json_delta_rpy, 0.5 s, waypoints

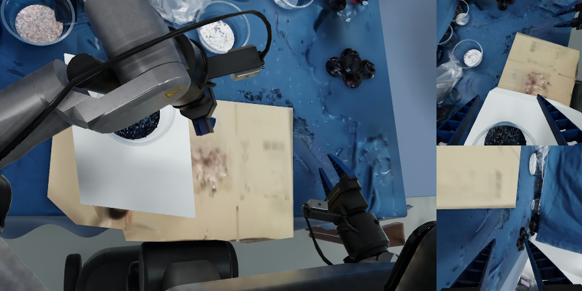R 242 -326 82, 86 5 -51, 50 8 86, 52. L 360 35 245, 16 -51 -85, -96 -27 -2, 101. Camera 161 205 834, 16 -31 -94, -5 -95 31

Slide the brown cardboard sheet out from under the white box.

{"right": {"position": {"x": -150.1, "y": 74.0, "z": -2.8}, "rotation": {"roll": 2.7, "pitch": -10.9, "yaw": 2.2}, "grip": 0.49}, "left": {"position": {"x": -41.8, "y": -52.4, "z": -55.7}, "rotation": {"roll": 23.9, "pitch": 7.6, "yaw": -14.4}}}
